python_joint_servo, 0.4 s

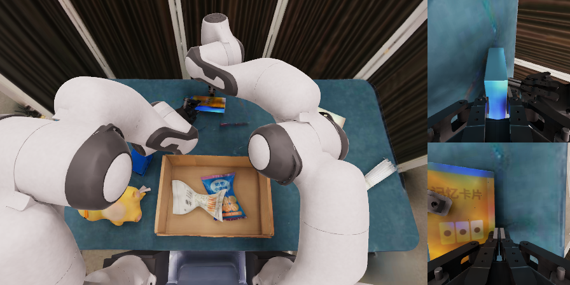R joints 3 62 24 -62 -19 112 -105, 697 -18 38, -16 2 -99, 98 -9 -16, 1. L joints -11 34 -4 -122 -151 141 19, 622 42 50, 72 -51 -47, 52 -5 85, 20. Camera 150 -27 874, 36 0 -93, 1 -100 0
right.servo_j([0.046, 1.089, 0.420, -1.085, -0.332, 1.962, -1.830])
right.gripper.move(0.001)
left.servo_j([-0.186, 0.590, -0.066, -2.127, -2.629, 2.456, 0.325])
left.gripper.move(0.020)

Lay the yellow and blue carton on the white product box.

right.servo_j([0.045, 1.061, 0.437, -0.987, -0.291, 1.811, -1.845])
right.gripper.move(0.041)
left.servo_j([-0.189, 0.557, -0.065, -2.154, -2.625, 2.457, 0.319])
left.gripper.move(0.000)
